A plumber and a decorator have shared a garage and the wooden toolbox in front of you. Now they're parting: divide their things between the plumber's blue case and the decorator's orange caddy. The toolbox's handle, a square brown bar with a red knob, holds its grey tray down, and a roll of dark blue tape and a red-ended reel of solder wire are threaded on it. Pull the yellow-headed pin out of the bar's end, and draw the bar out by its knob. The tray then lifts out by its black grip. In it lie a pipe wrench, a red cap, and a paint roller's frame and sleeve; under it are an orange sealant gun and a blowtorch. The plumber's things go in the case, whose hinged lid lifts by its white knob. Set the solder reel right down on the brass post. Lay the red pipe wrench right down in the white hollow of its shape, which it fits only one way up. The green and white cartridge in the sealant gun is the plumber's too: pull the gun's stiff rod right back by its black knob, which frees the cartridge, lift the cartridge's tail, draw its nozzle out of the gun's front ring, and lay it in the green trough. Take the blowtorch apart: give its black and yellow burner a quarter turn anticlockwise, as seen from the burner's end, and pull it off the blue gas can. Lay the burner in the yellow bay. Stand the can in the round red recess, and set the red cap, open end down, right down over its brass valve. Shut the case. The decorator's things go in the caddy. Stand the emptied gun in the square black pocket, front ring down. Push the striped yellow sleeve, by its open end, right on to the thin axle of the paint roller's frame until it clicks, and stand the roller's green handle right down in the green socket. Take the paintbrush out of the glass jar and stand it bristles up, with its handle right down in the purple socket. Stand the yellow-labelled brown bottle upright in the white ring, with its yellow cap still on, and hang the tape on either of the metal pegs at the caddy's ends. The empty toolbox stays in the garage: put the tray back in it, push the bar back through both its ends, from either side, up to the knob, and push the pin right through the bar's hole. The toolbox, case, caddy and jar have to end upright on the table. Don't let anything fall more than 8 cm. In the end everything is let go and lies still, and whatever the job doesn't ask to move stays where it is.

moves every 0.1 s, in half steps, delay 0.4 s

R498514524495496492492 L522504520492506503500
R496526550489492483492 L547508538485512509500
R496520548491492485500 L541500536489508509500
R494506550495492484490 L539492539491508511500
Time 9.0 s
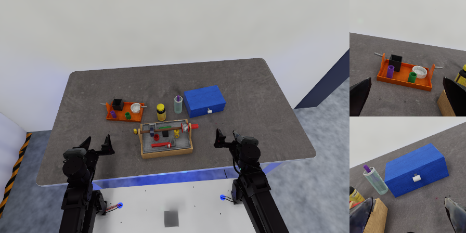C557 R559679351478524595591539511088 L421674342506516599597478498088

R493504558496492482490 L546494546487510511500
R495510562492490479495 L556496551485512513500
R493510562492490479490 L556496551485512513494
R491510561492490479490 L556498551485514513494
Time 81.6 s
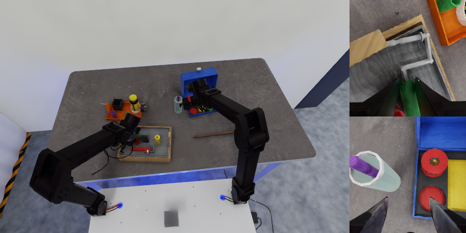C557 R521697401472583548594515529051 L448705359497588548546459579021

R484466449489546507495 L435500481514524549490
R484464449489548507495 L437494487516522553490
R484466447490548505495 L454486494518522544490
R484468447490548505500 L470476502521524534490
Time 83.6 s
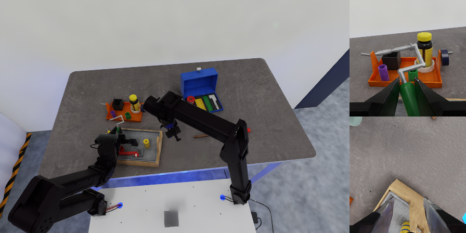C557 R495683353503598520544517412037 L435687362498519598600509500019

R495516486490518501500 L506474500512504503490
R497516490492514499500 L502482500506502499490
R499516490492510497500 L502484500506502497490
R499516490492510497500 L500486500
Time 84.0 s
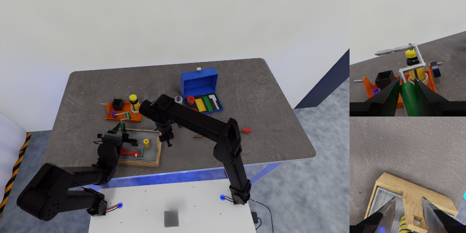C557 R490688348502600509527508404033 L440683364507507600597523492019

R501514490492510497500 L500486500506500497490
R501514490494510498500 L500488500
R503510492496508498500 L500492500
R505506492496504496500
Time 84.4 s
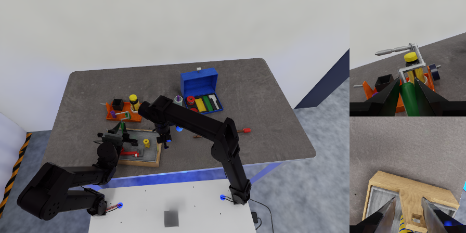C557 R488691346500600504519504402033 L440682364508505600596525491019

R506504495
R508502495
R508500495
R508498495
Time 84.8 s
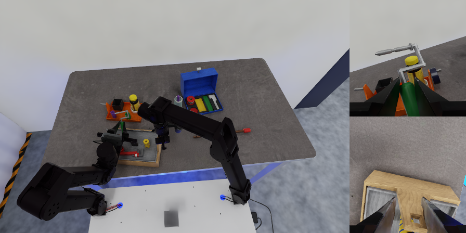C557 R487693346499600502514502401033 L440680364508503600597524491019

R506498497
R504500498
hold
hold
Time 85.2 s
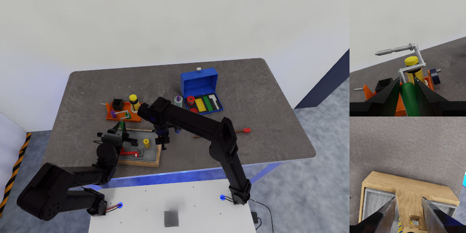C557 R487693345500600501514501401033 L441680364508503600597524491019

hold
L494480500
L488458497
L478452480488502499490
L473464464476504500490
L484494473478504502490
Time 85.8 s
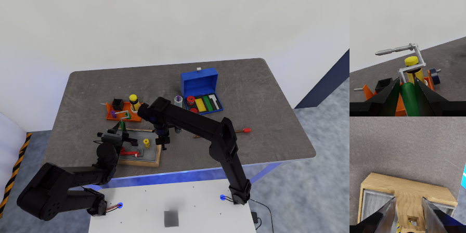C557 R488693345501600500514500401033 L440679364508503600597524491019

L479514466472506502490
L466506453468506497490
L472496456474506496490
L467518457470508498490
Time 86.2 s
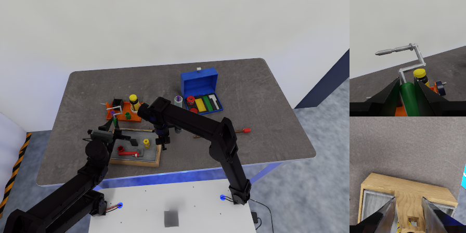C557 R488693345501600500514500401033 L436667360508504600597521491019

L453526456468510495490
L463516463474508496490
L469526465476512494490
L457532466474512494490
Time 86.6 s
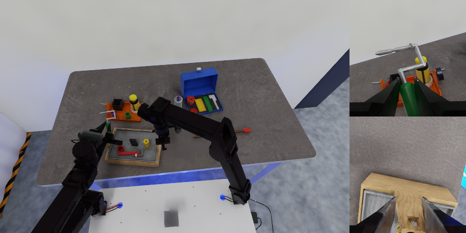C557 R488693345501600500514500401033 L430666353510518598597518487019

L464526471480512496490
R502500500500500500532 L468528475482514497490
R504500500500500500532 L458536476480514494490
R504500500500500500519 L466532479484512495490
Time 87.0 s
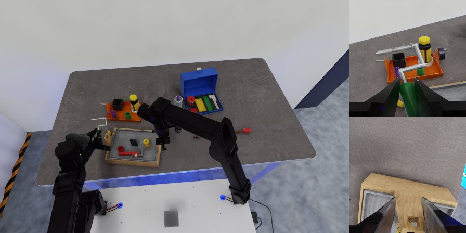C557 R488693345501600500514500401033 L419670346513533593598512483019

L469534481486514495490
R500496502 L461536483484512497490
R500496504 L469534485486510497490
R498496500502510504500 L469536487488512497490
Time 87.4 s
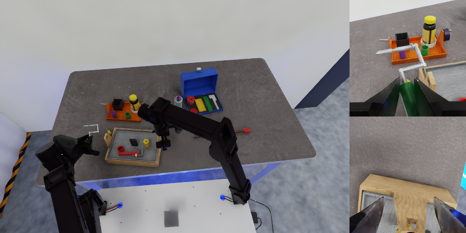C557 R488693345502600500514500401062 L410676342517545588597505478019

R494498496502520504500 L463540489486512495490
R495500494500522504500 L469536489488510495490
R491502491500522504500 L473538492489510493490
R491502489500524504500 L466544493487510493490
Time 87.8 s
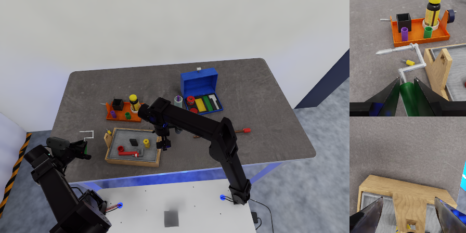C557 R488694344502600500514499401064 L403683339521553582597500475018

R489500489498520504500 L473540492487508493490
R485500493498512502500 L473544492484508495490
R480502496 L468552493481508492490
R482504497 L477548492483506493490
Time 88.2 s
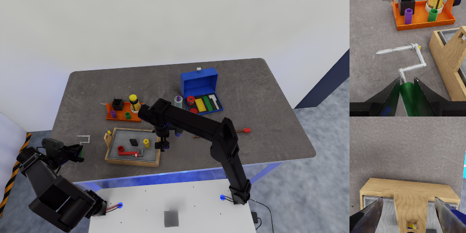C557 R488694344501600501500501400064 L394692338528561574595493470018

R484504497 L489544493488506495490
R482502499 L496544496492504495490
R482502497 L496544498492504495490
R490502497 L500524498
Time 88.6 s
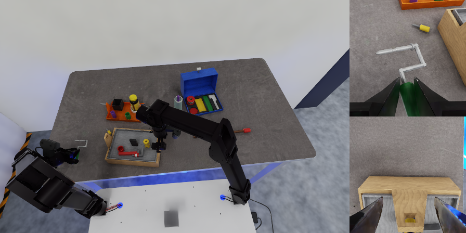C557 R485694343500600501494501400064 L387702337533568566594486468018

R494502496 L506518497
R496500498 L506518499
R496500498 L508522499
R496500496 L508520499
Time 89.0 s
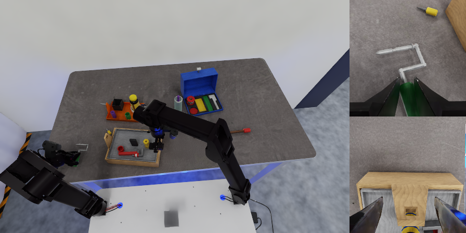C557 R483695343500600501493501400064 L385710336535572560593483467018

R498502496 L508518499
R498500496 L508514499
L510512497
L510514497
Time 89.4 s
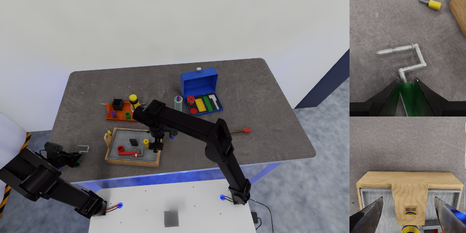C557 R483695343500600501493501400064 L384713336535572560593483467018

L510512497
R498500500500500502460 L508506499500500494517
R500500500500500502460 L508502499500500494517
R500500502500500500460 L510502497500500494514
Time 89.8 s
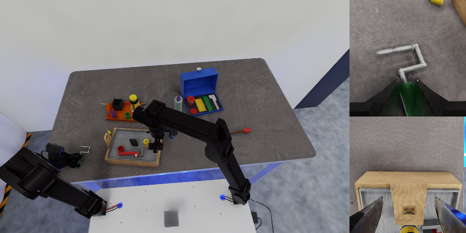C557 R483695343500600500493500400064 L384716337534572560593484467018

R500500500500500500461 L510500497
R500500500500500500461 L510500497
R500500500500500500461 L508498499
L506498499
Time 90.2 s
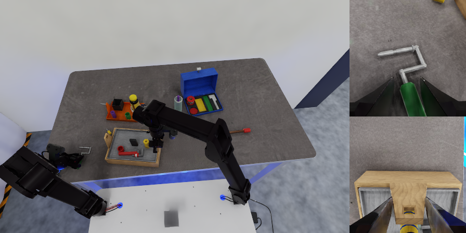C557 R482695343500600500493500400041 L384717337534572560593484467033

L504498498
hold
hold
hold
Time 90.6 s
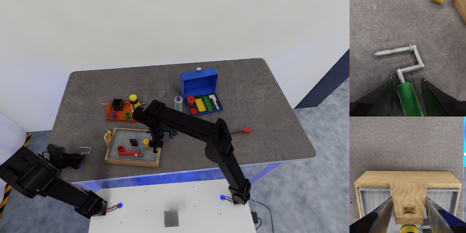C557 R482695343500600500493500400041 L385717336536571560593482467033

hold
R508500505 L502478504496500502500
R515500507500498500490 L501456508494500503500
R533500515500496500490 L503462518479496508500
R548500524500492498490 L504484522465492511500
R562502529502492494490 L505496516459490513500
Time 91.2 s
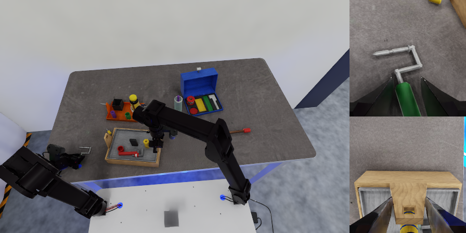C557 R482695343500600500493500400041 L386717336536571560592481467033

R568502530503492492490 L499496508459488513500
R568502530503494490490 L498492498459488513500
R568502532503494490490 L497490494459490515500
R568502532503494490490 L497492488459490515500
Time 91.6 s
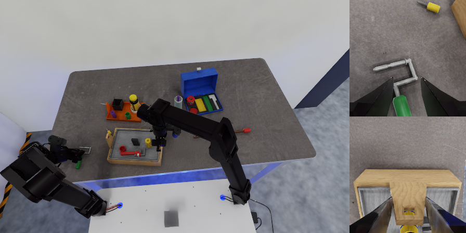C557 R486695345496600499497499400041 L387711340532580551593482469033

R570502532503492490490 L497494484459490515500
R570502532505492490490 L496494480459490515500
R570502532505492490490 L494494477461490515500
R570502532505492490490 L494494477461490515500
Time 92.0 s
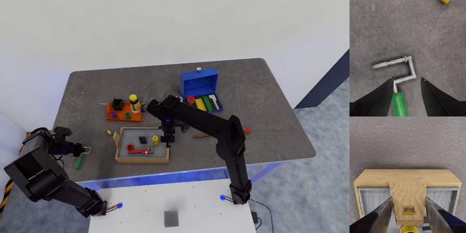C557 R494695349496600499501499400041 L388709341524592531596483478033

R571502534505492490490 L492496479458490517500
R572502532505494490490 L489498483460492517500
R566502530505494488490 L487500487465492515500
R554502525507496489490 L489500489473494512500
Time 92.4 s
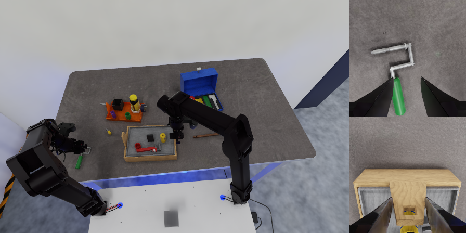C557 R502695352495600498505498400041 L388708338517598511598485485033

R546502522507496489490 L489502493475496512500
R544502522507496489490 L488504497475496512500
R544502522507496489490 L488504499477496512500
R541502519507496489490 L488502497483496509500
